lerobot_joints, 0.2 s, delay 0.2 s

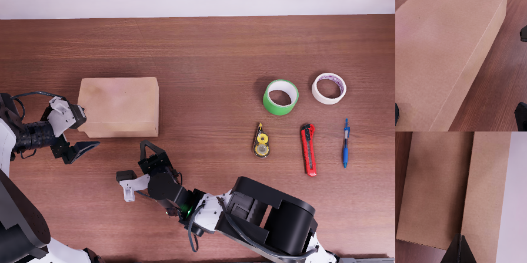R joints 62 122 49 58 34 -84, 309 149 90, 86 46 -22, 17 13 98, 0. L joints 27 103 68 -52 51 91, 344 285 126, 39 -68 -62, -89 -46 -5, 93. Camera 31 27 897, 36 -1 -93, -2 -100 0
{"right_j1.pos": 62.2, "right_j2.pos": 122.2, "right_j3.pos": 49.1, "right_j4.pos": 58.0, "right_j5.pos": 34.0, "right_j6.pos": -84.0, "right_grip.pos": 0, "left_j1.pos": 27.4, "left_j2.pos": 102.5, "left_j3.pos": 67.7, "left_j4.pos": -52.5, "left_j5.pos": 50.9, "left_j6.pos": 90.5, "left_grip.pos": 99}

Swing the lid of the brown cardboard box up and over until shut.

{"right_j1.pos": 62.8, "right_j2.pos": 117.7, "right_j3.pos": 49.1, "right_j4.pos": 57.8, "right_j5.pos": 34.0, "right_j6.pos": -83.8, "right_grip.pos": 0, "left_j1.pos": 27.3, "left_j2.pos": 104.8, "left_j3.pos": 66.8, "left_j4.pos": -51.3, "left_j5.pos": 50.4, "left_j6.pos": 91.1, "left_grip.pos": 100}
